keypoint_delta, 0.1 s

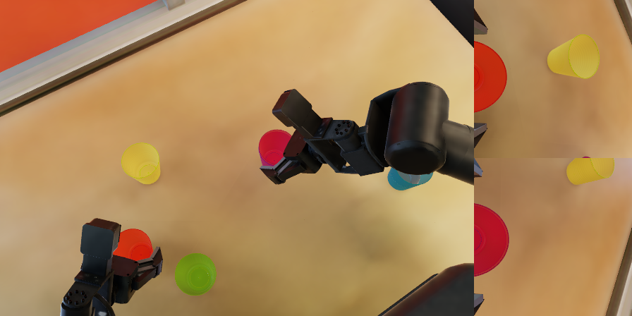R 73 774 308, -56 77 31, 49 1 87, 107. L -191 783 116, 15 77 63, 97 0 -22, 90. Camera 868, 0 94 34, 100 0 0

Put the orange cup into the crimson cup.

R500492503503501505499499497 L499502500483501504516501495
